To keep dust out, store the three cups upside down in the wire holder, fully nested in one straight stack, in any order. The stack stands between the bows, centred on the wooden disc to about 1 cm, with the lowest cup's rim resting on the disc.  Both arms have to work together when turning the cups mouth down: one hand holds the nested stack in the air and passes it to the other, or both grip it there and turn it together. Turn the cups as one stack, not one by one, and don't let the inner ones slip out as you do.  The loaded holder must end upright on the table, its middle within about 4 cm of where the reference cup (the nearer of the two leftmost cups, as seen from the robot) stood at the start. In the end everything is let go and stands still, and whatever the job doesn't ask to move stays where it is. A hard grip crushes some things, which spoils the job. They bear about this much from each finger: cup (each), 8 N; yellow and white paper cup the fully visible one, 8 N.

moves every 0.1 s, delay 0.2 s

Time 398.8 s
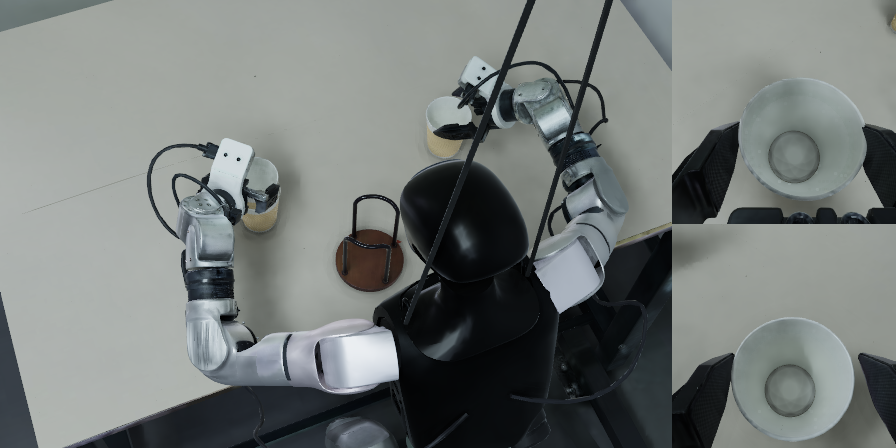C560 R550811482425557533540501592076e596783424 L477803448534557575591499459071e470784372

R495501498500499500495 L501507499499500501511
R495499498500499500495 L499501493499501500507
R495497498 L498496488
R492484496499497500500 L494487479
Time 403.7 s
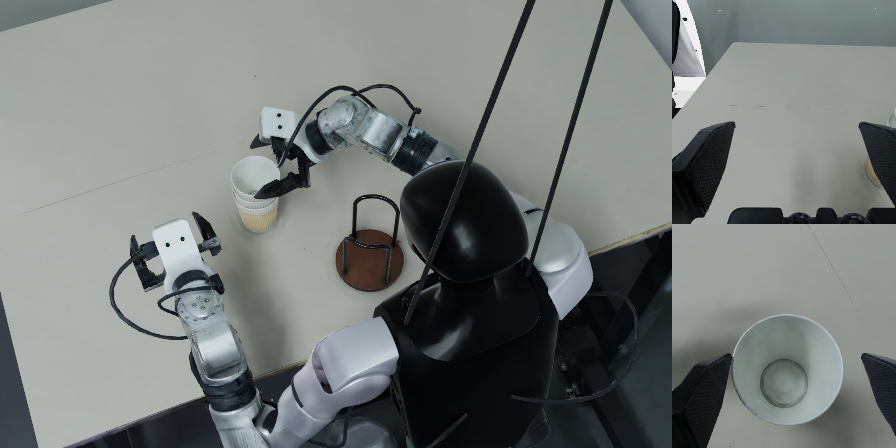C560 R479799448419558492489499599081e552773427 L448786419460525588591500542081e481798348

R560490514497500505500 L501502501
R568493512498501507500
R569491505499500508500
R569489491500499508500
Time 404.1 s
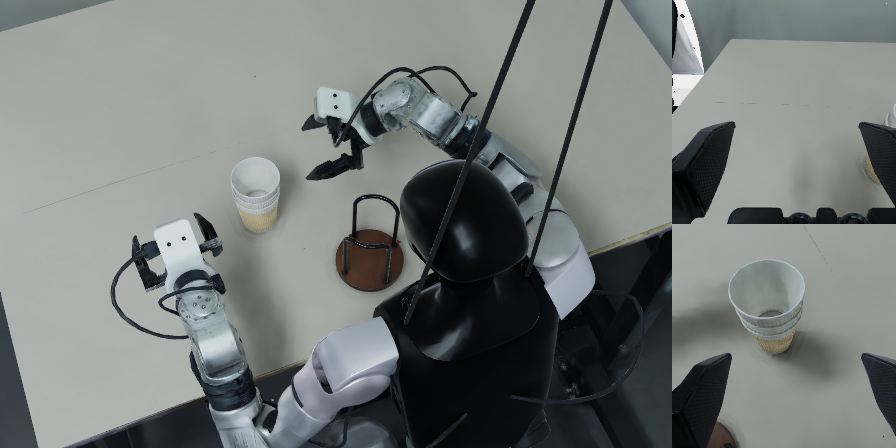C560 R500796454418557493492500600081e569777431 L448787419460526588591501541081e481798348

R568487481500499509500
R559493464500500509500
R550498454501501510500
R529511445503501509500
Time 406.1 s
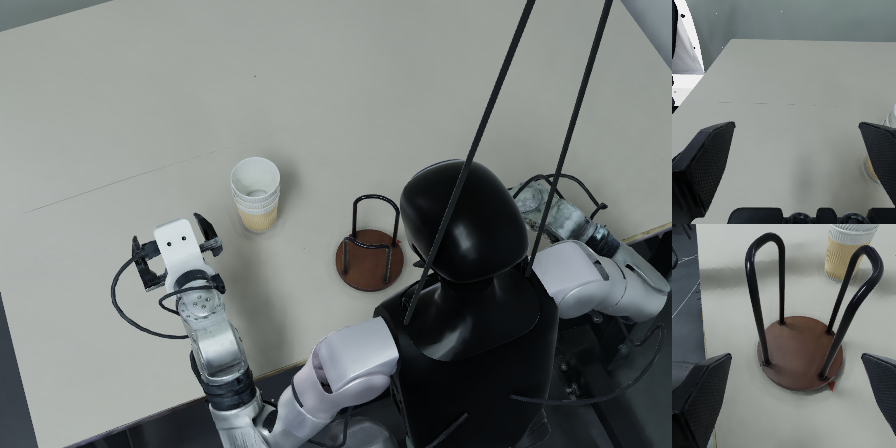C560 R535809425409542496495500600081e609795398 L448787419460526588591501541081e481798348

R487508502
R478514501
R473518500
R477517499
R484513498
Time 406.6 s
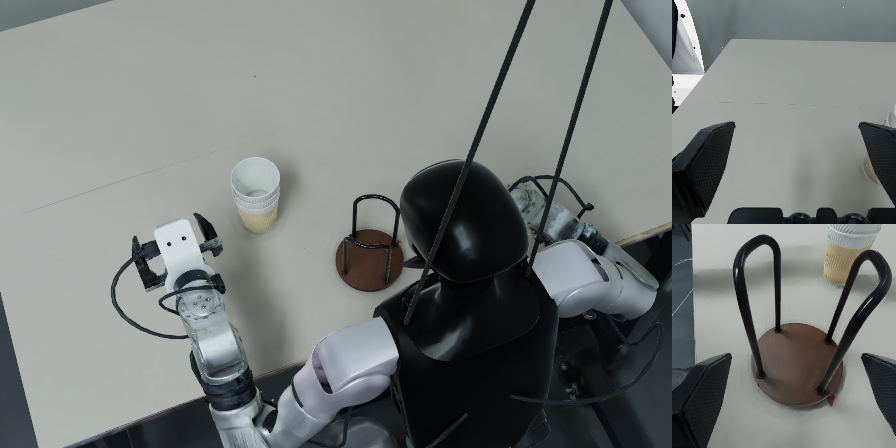C560 R529811426409541496496499600081e606797400 L448787419460526588591501541081e481798348

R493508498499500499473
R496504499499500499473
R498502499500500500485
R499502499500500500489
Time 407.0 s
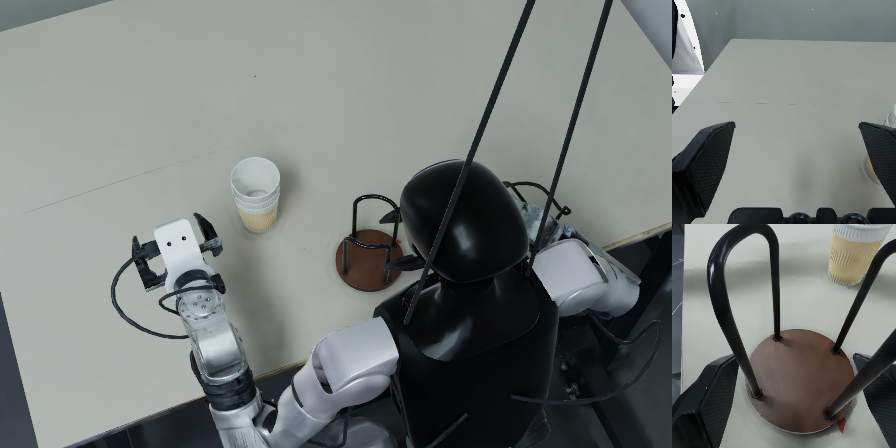C560 R524814425409542496496500600068e601799402 L448787419460526588591501541081e481798348

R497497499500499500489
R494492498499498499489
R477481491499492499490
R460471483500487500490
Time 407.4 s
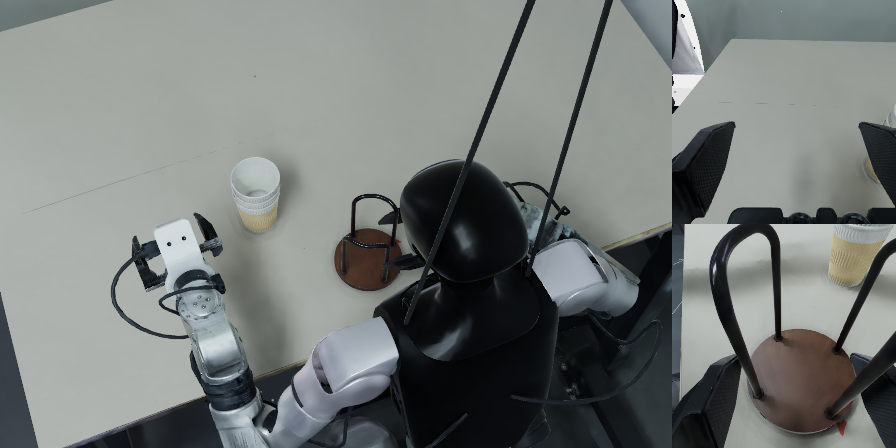C560 R524814426409542496496500600067e599799404 L448787419460526588591501541081e481798348

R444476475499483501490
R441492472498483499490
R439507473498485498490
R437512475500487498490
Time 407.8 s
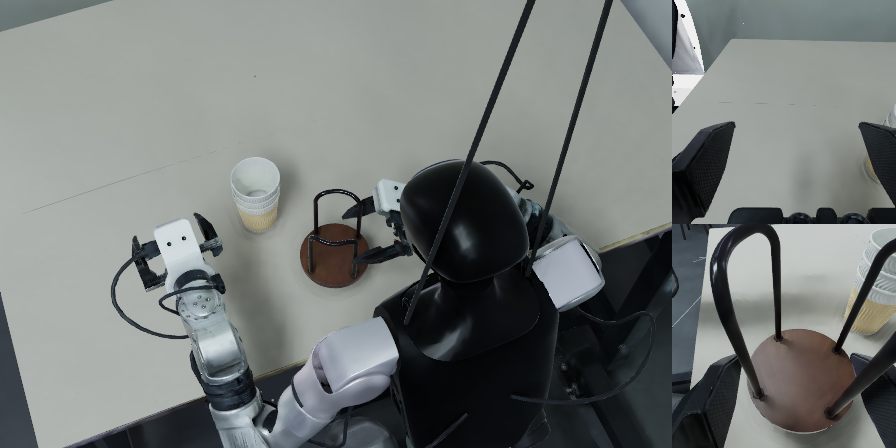C560 R509805421410541483481498598067e586799414 L448787419460526588591501541081e481798348

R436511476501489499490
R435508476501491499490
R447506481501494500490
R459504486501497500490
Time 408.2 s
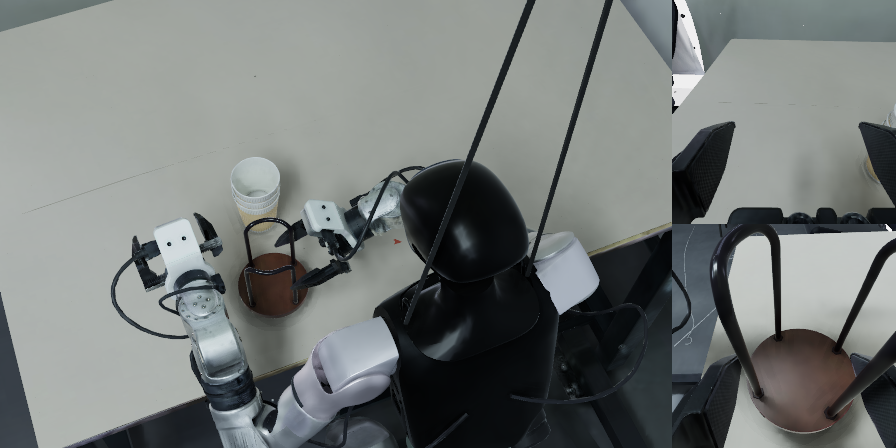C560 R486808412415542468465501594067e566797418 L448787419460526588591501541081e481798348

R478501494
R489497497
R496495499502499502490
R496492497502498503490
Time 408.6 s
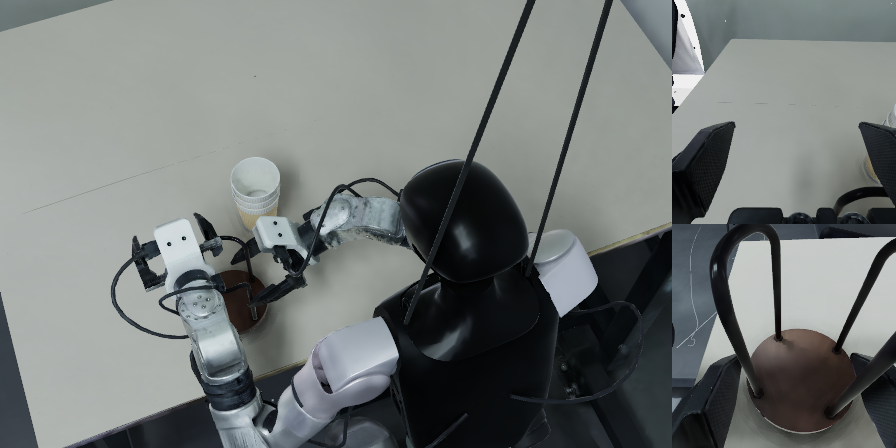C560 R473811408417544466463502593067e554793415 L448787419460526588591501541081e481798348

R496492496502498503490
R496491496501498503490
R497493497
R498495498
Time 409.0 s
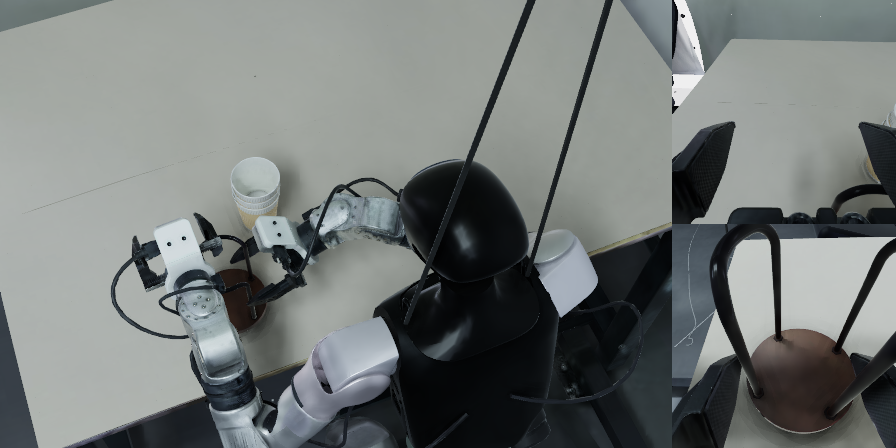C560 R473810408417544466463501593067e553793415 L448787419460526588591501541081e481798348

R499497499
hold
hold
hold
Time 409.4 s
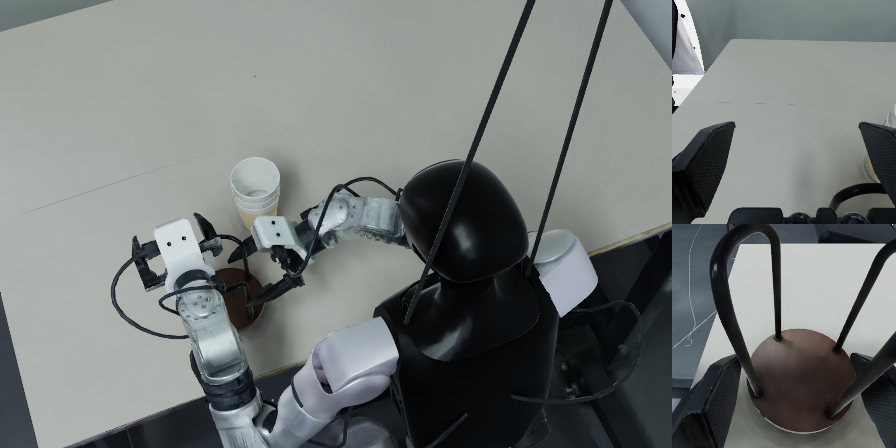C560 R472809407416543465462500592067e553793415 L448787419460526588591501541081e481798348

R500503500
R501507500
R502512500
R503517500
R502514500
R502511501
